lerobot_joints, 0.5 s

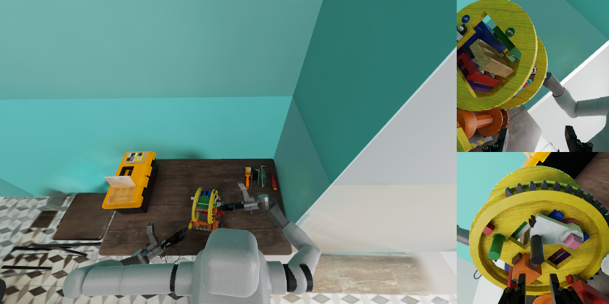R joints 28 36 -44 -94 72 44 38, 360 52 166, -7 98 -17, 64 -9 -76, 29. L joints -28 94 100 -105 -113 -29 -79, 221 251 164, 46 -87 16, -62 -18 77, 70. Camera -48 -1 1192, 64 1 -77, 0 -100 -1
{"right_j1.pos": 28.4, "right_j2.pos": 36.2, "right_j3.pos": -44.4, "right_j4.pos": -94.4, "right_j5.pos": 72.1, "right_j6.pos": 44.0, "right_j7.pos": 38.2, "right_grip.pos": 41, "left_j1.pos": -27.9, "left_j2.pos": 94.1, "left_j3.pos": 100.2, "left_j4.pos": -104.9, "left_j5.pos": -113.0, "left_j6.pos": -29.1, "left_j7.pos": -79.3, "left_grip.pos": 99}

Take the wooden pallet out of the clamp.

{"right_j1.pos": 28.4, "right_j2.pos": 36.2, "right_j3.pos": -44.4, "right_j4.pos": -94.4, "right_j5.pos": 72.1, "right_j6.pos": 44.0, "right_j7.pos": 38.2, "right_grip.pos": 42, "left_j1.pos": -34.3, "left_j2.pos": 98.8, "left_j3.pos": 90.9, "left_j4.pos": -102.2, "left_j5.pos": -98.3, "left_j6.pos": -24.6, "left_j7.pos": -76.9, "left_grip.pos": 99}
